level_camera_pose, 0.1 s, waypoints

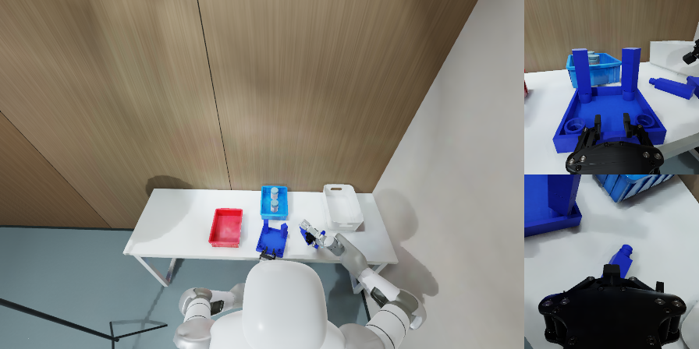R 246 1164 641, -31 70 64, 62 -36 70, 0. L 32 1231 575, 30 3 95, 95 -2 -30, 35. Camera 1269, -1 72 69, 100 1 0
R562791410469570564562464570000 L508808394530503595595498470035

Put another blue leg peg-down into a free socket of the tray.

R566795414479581555591495542056 L506812392530508595595500470034
